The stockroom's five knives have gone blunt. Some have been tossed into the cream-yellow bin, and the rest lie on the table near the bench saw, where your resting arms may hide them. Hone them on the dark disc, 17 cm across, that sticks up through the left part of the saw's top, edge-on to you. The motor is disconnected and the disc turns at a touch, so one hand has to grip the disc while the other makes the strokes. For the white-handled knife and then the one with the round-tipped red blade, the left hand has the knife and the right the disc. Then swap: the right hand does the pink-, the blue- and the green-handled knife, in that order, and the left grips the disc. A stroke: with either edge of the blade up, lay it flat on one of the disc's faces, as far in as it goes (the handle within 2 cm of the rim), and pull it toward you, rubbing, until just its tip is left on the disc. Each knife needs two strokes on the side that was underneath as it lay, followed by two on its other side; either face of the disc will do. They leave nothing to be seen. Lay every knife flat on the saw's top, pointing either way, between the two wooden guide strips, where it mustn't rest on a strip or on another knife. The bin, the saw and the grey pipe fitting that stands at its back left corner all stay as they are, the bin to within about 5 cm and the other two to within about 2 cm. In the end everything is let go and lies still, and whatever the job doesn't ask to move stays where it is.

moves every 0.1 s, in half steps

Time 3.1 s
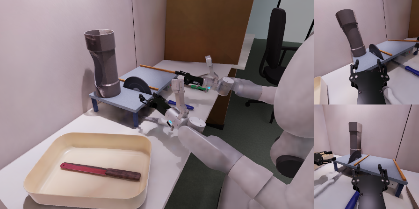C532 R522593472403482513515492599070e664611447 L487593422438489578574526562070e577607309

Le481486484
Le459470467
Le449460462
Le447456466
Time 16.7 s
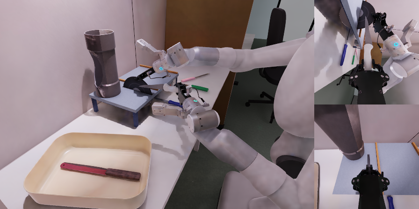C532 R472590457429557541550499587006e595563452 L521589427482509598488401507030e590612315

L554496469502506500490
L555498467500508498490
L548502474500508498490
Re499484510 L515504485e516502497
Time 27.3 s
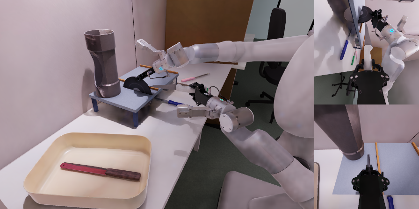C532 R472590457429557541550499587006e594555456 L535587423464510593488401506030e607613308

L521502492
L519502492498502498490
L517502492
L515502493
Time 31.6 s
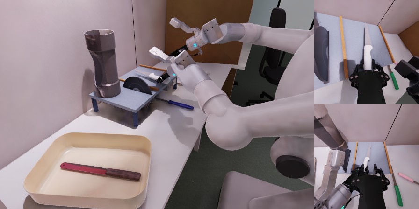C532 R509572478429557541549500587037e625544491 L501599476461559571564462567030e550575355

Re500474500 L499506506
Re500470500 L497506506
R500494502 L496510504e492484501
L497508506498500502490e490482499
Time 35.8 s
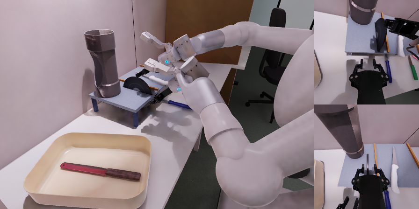C532 R477583455428557540549500587038e596539463 L495600424449569551550476583037e544577316

R478532504 L483496441494492503500
R476540504 L480498427494490505500
R486526501 L488498457498494502500
R492520503 L488502455496494502500
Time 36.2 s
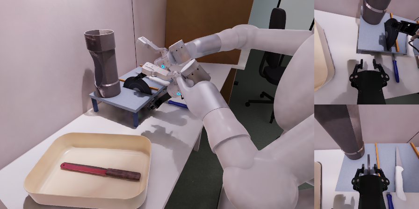C532 R473588456429557540549500587038e594542459 L492600413445570545546480587037e545575308

R492516505 L485500443496492502500e502476456
R492520505 L478502430494490503500e503470446
R496514502 L484496455496494502500
R500508500 L486496457498494502500
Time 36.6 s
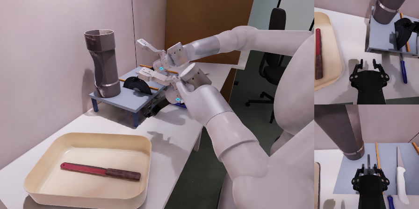C532 R472590456429557540549500587038e594543458 L488601401442571539541484590037e546571300

L483498445496492502500
L478502430494488503500
L486500457498492502500e505476469
L486502457498494502500e507474467
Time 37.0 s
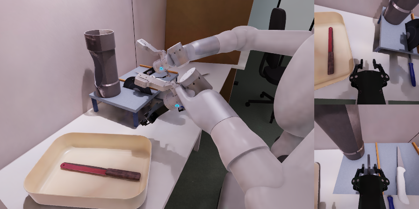C532 R472590456429557540549500587038e594543458 L485603390439572533535488593037e548568293

L481500443494494505500
L474502432494490505500
L486504459498494502500
Re500510498 L484506459498494502500
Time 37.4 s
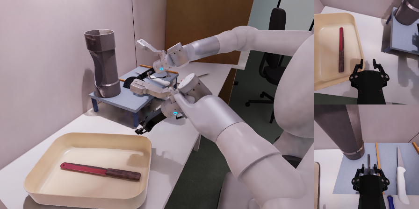C532 R472590456429557541549499587038e594543458 L481604379436571527531492595037e550565287

Re500512498 L479510448496492502500
L474514434494490503500
L482508459496494500500
R500498504 L482514459498494500500e508482481
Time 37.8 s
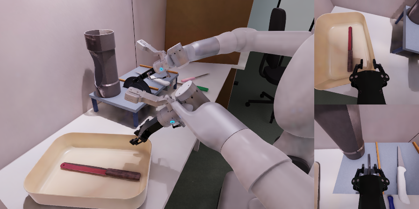C532 R472591456429557540549500587038e594544458 L477607369434572521526495596037e553563283

L480522452498494500500e512482477
L470524436494492503500
L481514462496494502500
L487520469
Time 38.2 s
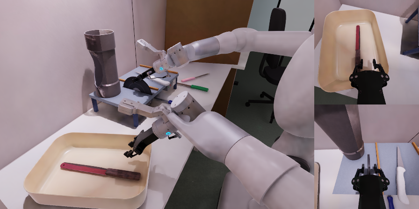C532 R472591457429557541549500587038e594544458 L473611360433572517522498598037e555561279

L485522471500498500500
L485526465498496498500
L488520475498496498500
L490514481
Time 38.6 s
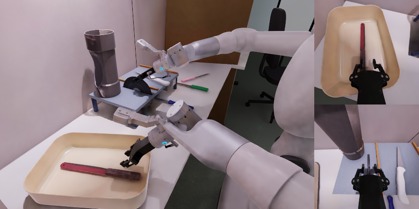C532 R472591457429557541549500587038e594544458 L470616353433573514520499598037e556561277

L493510489
L495508490
L495508490500498500500
L495508490
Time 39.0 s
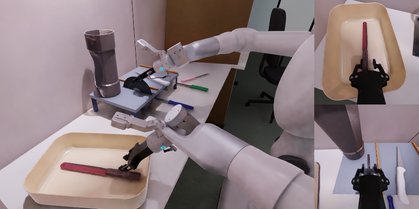C532 R472591457429557541549500587038e594544458 L469618351433573513519500598037e557561277

L495508492
L495508492
L495506494
hold
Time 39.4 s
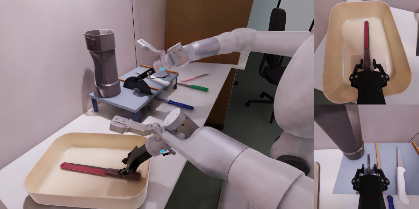C532 R472591457429557541549500587038e594544458 L469620349433573513518500598037e557561276

hold
L498496502
L498496502
hold
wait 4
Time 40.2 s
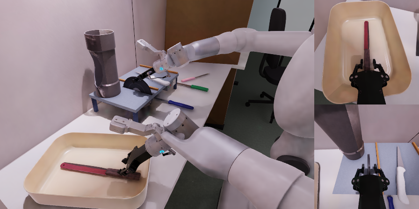C532 R472591456429557541549500587038e594544458 L469620349433573513519500598037e558561276

R498500500500502498482 L501508494500500500507
R498500500500502498482 L505520486500502500507
R498500498498500500488 L503534488498502498505
L499542494
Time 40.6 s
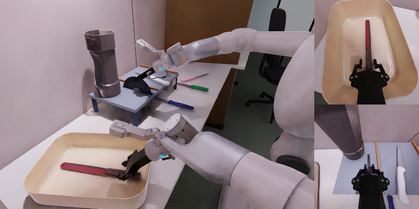C532 R472591457429558541550500587020e593544457 L468623347432572513519500598043e558561275

L498538502
L500532504
L500522502
L502518502
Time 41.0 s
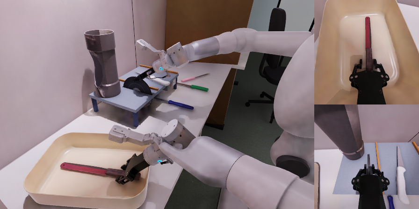C532 R472591457429558541550500587020e593544457 L467627348433573513519500598043e558562277

R500500500500500500479 L502512502500500498460
R500500500500500500479 L504510504500500498460
R500500500500500500489 L504506502500500498468
R500500500500500500494 L504506502500500498472
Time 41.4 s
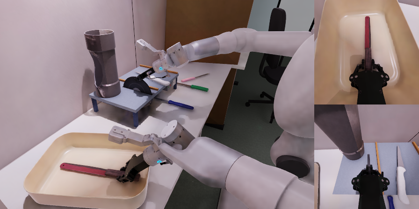C532 R472591457429558541550500587006e593544457 L467627348433573513519500598028e558562277

R500500500500500500494 L504506502500500498472
R500500500500500500494 L504506502500500498472
L506492503502502498490
L508478505504502498490
L511452513512502497490
L506428520520502498490
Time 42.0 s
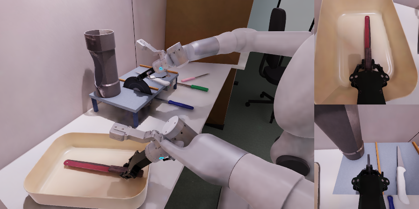C532 R472591457429558541550500587006e593544457 L470623350436574519520493598028e558561275

L501438516516502501490
L502442522520500502490
L507440538528502502490
L503446532522502502490
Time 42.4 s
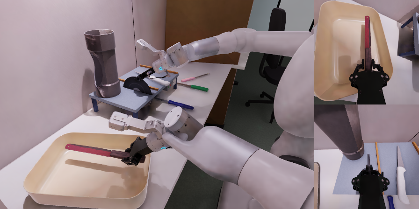C532 R472591457429558541550500587006e593544457 L471613356437571531522478595028e560557272

L509454535524502502490
L516452551532502501490
L513466533522502500490
L521476534520502498490
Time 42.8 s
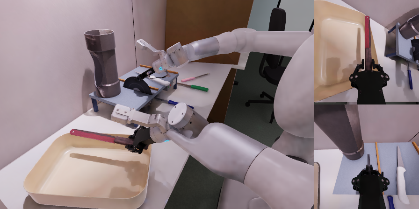C532 R472591457429558541550500587006e593544457 L474606364438565544523461589028e562556271

L532474547528502496490
L528480540522502496490
L529486536520502496490
L540484547526504494490
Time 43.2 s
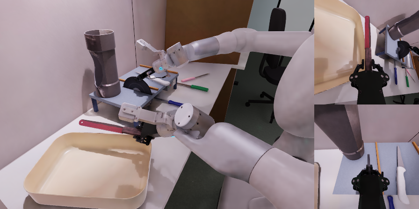C532 R472591457429558541550500587006e593544457 L481602373441559556522445581028e563556270

L538488539520504494490
L537486535519504492490
L546482544525506490490
L539486537521504492490
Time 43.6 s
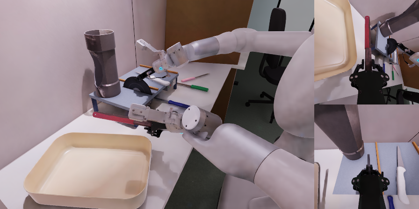C532 R472591457429558541550500587006e593544457 L490600382447553567520432570028e564556269

L539488537521504492490
L546484544525506490490
L539486535519506492490
L539484535519504492490
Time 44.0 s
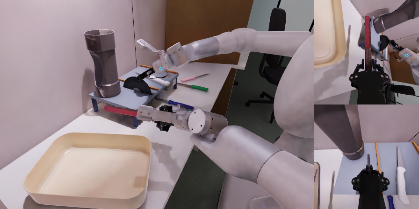C532 R472591457429558541550500587006e593544457 L498597389453545576518421558028e564557269

L548480544525506488490
L541486537521506490490
Re500510500 L541486535519504490490
Re500510500 L550482542525506486490e504528504
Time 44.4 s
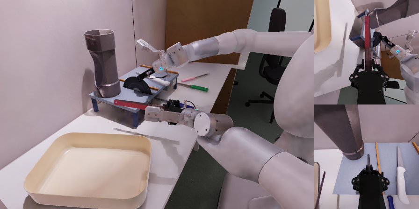C532 R472591457429558541550500587006e593545457 L507594397459536584512411544028e564559269

L543486534519506490490e506528503
L543490532519506488490
L552484540525508484490
L541486533519506488490
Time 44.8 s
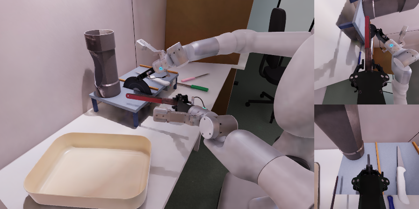C532 R472591457429558541550500587006e593545457 L516592404466527590505405530028e565564271

L541488529517506486490
L547486532519506484490e521562512
L543492528519506484490
L536494523515506489490
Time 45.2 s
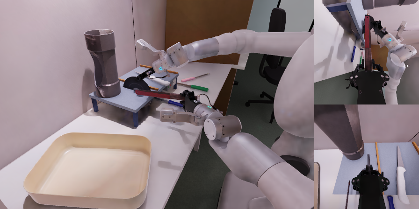C532 R472591457429558541550500587006e594545457 L524590410472519594497402519028e568573273

L528490520513504491490
L524490518511504491490e519542512
L521490514509504493490e521540512
L515494511508502495490
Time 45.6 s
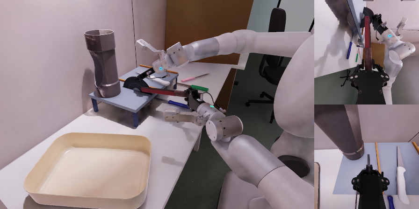C532 R472591457429558541550500587006e594545457 L528588413476514596492401512028e571580275

L511496507506500495490
L511494507506502497490
L511492509506502497490e525538514
L513494509506502495490e532548519
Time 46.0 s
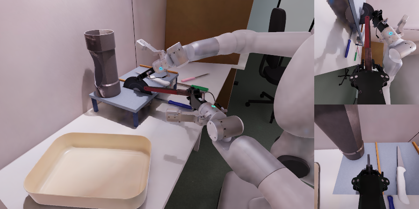C532 R472591457429558541550500587006e594545457 L531588415478511597489401509028e573584277

L509494507505500494490
L504496504
L502494500e508510503
L500496498e506508503
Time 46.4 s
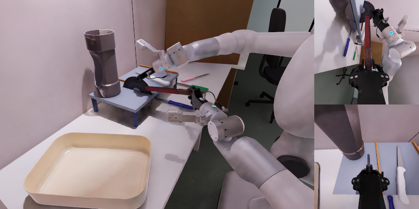C532 R472591457429558541550500587006e594545457 L532588416478510597487401508028e576588278

hold
L498496500
L498496500
L498496500
L500496500
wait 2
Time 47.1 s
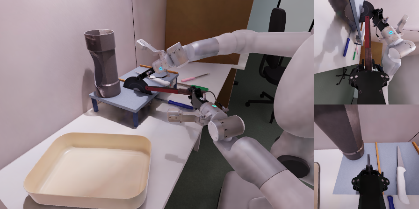C532 R472591457429558541550500587006e594545457 L532587416478510597487401507028e576589279

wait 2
L475504516
L451508534
L449508535e491546561
L449504537e496548567
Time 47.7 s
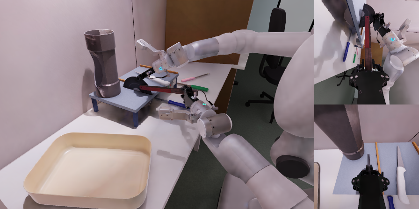C532 R472591457429558541550500587006e594545457 L524589421478510597488401508028e574594287

L443506539
L449504535
L451506536
L445510539e488526573
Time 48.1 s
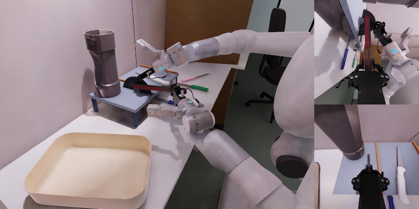C532 R472591457429558541550500587006e594545457 L513591428478510597488401508028e570599298

L451508534e496528573
L449502537
L443506539
L451504536
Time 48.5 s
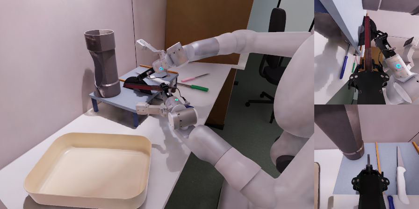C532 R472591457429558541550500587006e594545457 L502592435478510597487401507028e567601311

L478500522e498508544
L497498512502504500490e511514533
L505500506
L502506504500504498490
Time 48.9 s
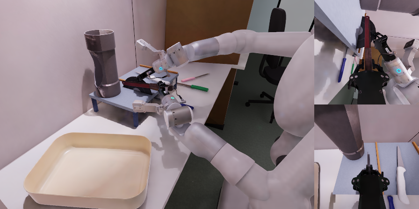C532 R472591457429558541550500587006e594545457 L501592438479509597488401506028e568603316

L521504492498506500490
L540496480500506500490e529518489
L560494469500506498490e546524480
L565496464502506498490
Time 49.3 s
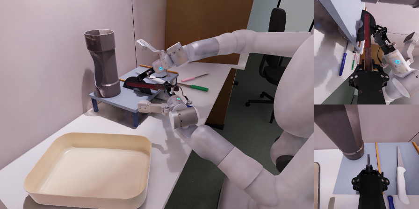C532 R472591457429558541550500587006e594545457 L509590433483509598488401507028e573605313

L550498474
L550502472500506498490
L559496467500506498490e546514474
L552500471e547516484
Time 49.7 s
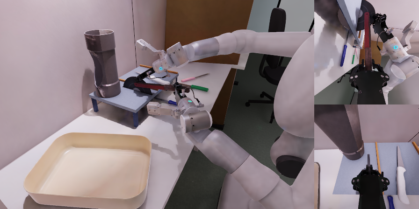C532 R472591457429558541550500587006e594545457 L519589427486508599488401506028e580607307

L554498471500504498490
L561496467500506498490
L550498474
L544502476498506498490e535506485
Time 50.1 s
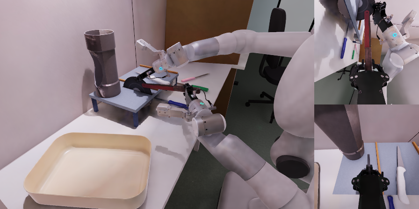C532 R472591457429558541550500587006e594545457 L529587422489508599488401507028e587608302

L546500474500508498490e539506485
L521500484
L492506497
L461508515
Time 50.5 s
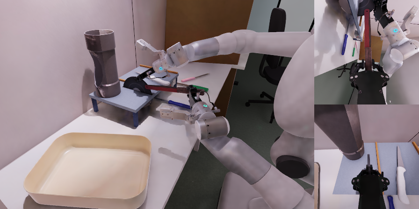C532 R472591457429558541550500587006e594545457 L530588420492508599487401507028e589609302

L444508531
L437508540e459504562
L460502526e478506550
L458500526
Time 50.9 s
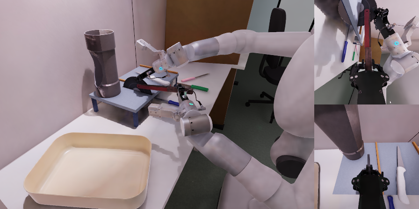C532 R472591457429558541550500587006e594545457 L520589426492508599487401507028e582609311

L446506531
L437508540
L460502528
L460502528e478494546
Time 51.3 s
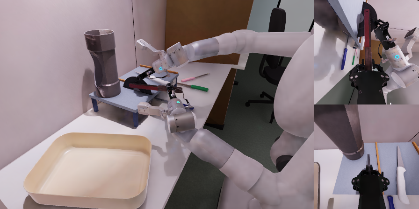C532 R472591457429558541550500587006e594545457 L510591431492508599487401507028e575607319

L449508533e471488557
L437506540
L458498526
L487496513
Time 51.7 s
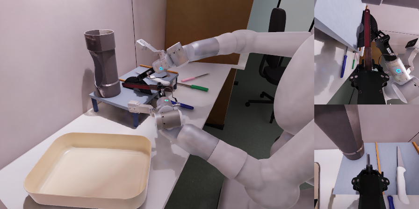C532 R472591457429558541550500587006e594545457 L501592437491508599487401507028e569605327

L503498508
L507500507500504500490
L505500508
L524496494500506500490e512508503
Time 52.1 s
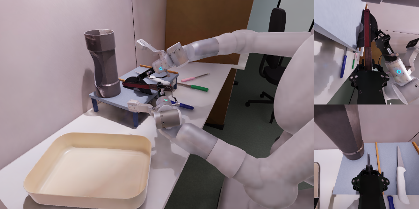C532 R472591457429558541550500587006e594545457 L502592437493508599488401507028e570605327

L543494482500508500490e525516492
L560492471502508500490
L565494466502506498490
L550500472
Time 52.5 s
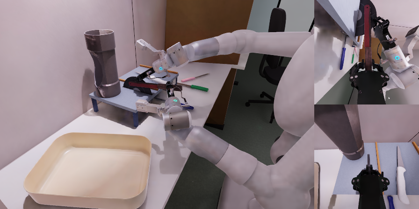C532 R472591457429558541550500587006e594545457 L512590432497506600488401506028e576608323

L550502472498504500490
L559498467498506500490
L552498469
L552500469500506498490
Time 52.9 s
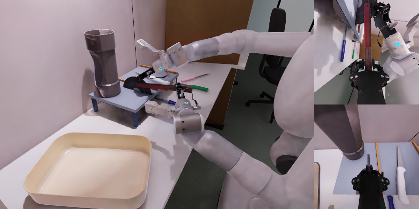C532 R472591457429558541550500587006e594545457 L522588426500507600488401507028e582610317

L559496465500506498490
L548500472e534508473
L544502476500504500490e530504477
L546496476502506498490
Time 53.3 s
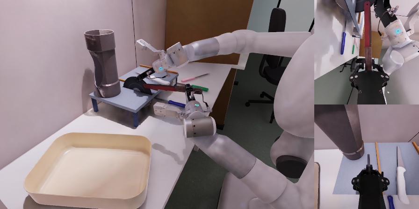C532 R472591457429558541550500587006e594545457 L531587421503506600488401506028e588611310

L550496470
L543500468
L538500471498500500490
L532502477
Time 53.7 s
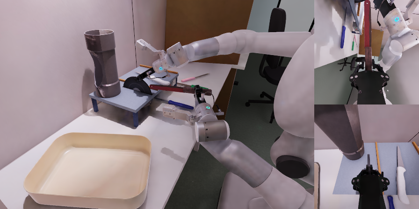C532 R472591457429558541550500587006e594545457 L539585415503506600488401506028e592609302

L521502486
L514506501
L513506513
L514502517
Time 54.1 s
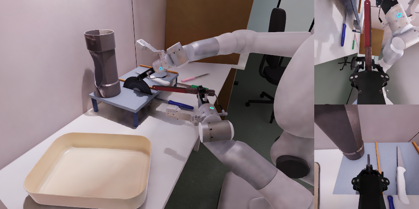C532 R472591457429558541550500587006e594545457 L541586416504506600488401507028e592608298

L511500515
L511500513
L511500515
L509500513
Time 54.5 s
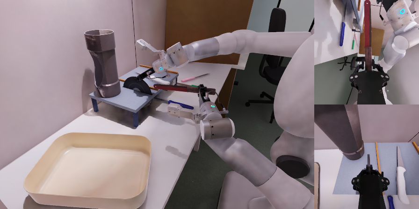C532 R472591457429558541550500587006e594545457 L543586418504506600488401507028e592609300

L507500507
L504500504e507504507
L504500502e507504507
hold
